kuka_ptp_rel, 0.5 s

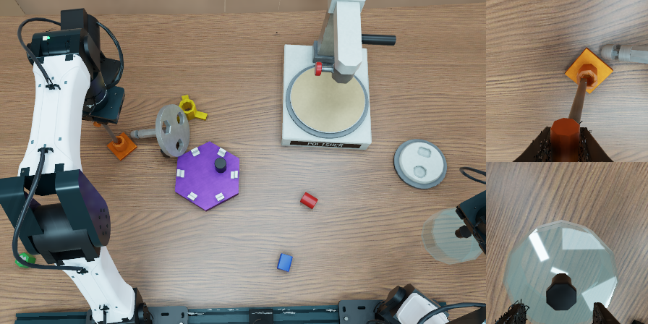R joints -39 71 50 -59 6 25, 160 -409 114, 7 -19 -98, -91 -42 2, 39. L joints 6 116 107 -78 -9 16, 393 316 149, 4 16 -99, -18 -97 -16, 14. Camera 26 45 903, 33 -1 -94, -3 -100 1

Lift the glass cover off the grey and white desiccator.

R: GRIP(39.5)
L: PTP_REL {A1 -0.13, A2 -0.44, A3 -1.80, A4 1.34, A5 -0.21, A6 -0.21}
L: GRIP(0.0)
